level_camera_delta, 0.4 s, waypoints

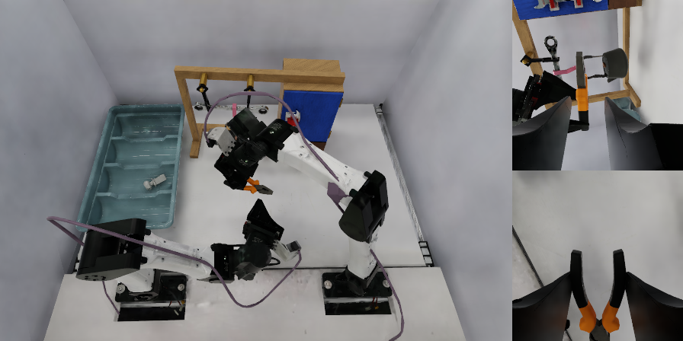R -51 734 434, -56 82 10, 35 13 93, 56. L 18 751 348, 38 16 91, -11 99 -13, 37. Camera 942, 1 85 53, 100 -1 0

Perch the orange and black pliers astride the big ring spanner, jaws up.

R504506493496501498459 L498494500501497500500
